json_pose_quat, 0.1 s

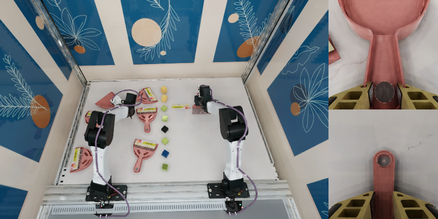R 560 -236 18, 71 -2 -71, -2 -100 1, 17. L 484 295 16, 49 53 -69, 73 -68 -1, 23. Camera -140 6 974, 55 0 -84, -2 -100 -1
{"right": {"position": [0.560, -0.236, 0.018], "rotation": [0.007, 0.924, -0.008, 0.383], "gripper": 0.017}, "left": {"position": [0.484, 0.295, 0.016], "rotation": [0.159, -0.844, -0.364, -0.361], "gripper": 0.023}}

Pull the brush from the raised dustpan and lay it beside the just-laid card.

{"right": {"position": [0.561, -0.233, 0.022], "rotation": [0.004, 0.922, -0.004, 0.387], "gripper": 0.000}, "left": {"position": [0.482, 0.295, 0.016], "rotation": [0.169, -0.845, -0.360, -0.358], "gripper": 0.000}}
